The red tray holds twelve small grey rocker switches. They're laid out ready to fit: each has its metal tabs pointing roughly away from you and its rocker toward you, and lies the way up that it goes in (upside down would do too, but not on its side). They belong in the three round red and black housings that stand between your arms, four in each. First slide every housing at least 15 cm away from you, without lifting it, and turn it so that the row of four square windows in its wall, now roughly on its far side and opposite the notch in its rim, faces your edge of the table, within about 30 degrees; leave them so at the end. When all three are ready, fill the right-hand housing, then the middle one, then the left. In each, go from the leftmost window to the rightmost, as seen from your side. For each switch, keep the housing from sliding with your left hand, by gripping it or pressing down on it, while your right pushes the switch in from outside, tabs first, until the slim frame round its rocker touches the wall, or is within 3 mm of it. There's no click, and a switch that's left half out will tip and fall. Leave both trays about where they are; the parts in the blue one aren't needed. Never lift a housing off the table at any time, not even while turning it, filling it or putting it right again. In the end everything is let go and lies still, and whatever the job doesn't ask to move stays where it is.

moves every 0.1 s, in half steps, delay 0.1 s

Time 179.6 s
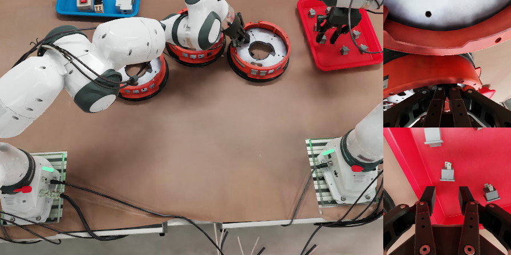C570 R626762434497599488599501488038e622610358 L553760435554583516506477597000e435666348

R502536510 L451590464488504516500
R504530511 L451590464488504516500
R504526511 L451590464488504516500
R504524511 L451590464488504516500
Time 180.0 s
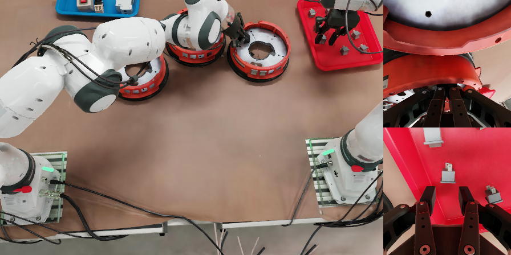C570 R626763434498599488599501488038e622610360 L553760435554583516506477597000e435666348

R504522511 L451590464488504516500
R504520511 L451590464488504516500
R504520511 L451590464488504516500
R506514511 L451590464488504516500
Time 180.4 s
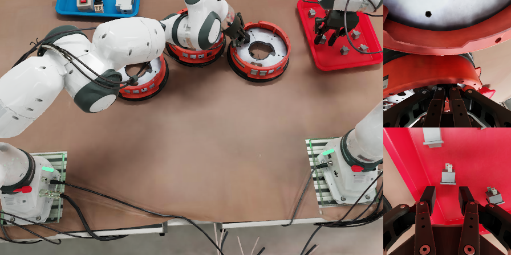C570 R626765434498599488599501488038e621611361 L553760435554583516506477597000e435666348

R504508511 L451590464488504516500
R501502507 L451590464488504516500
L451590464488504516500
R498494499 L451590464488504516500
